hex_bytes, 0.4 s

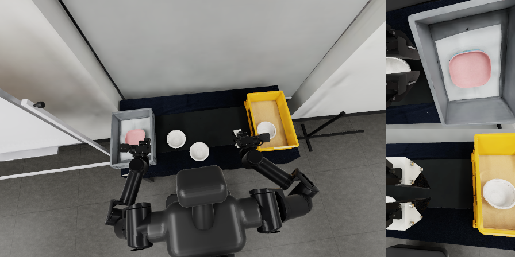R 248 1307 427, -6 92 39, 12 39 -91, 26. L -305 1313 380, 2 92 39, 3 -39 92, 25. Camera 1477, -2 94 35, 100 2 0

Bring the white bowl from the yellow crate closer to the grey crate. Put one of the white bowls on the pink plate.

AE780E7D47E0871929AFB64A7F88497D37CC8A7AFA
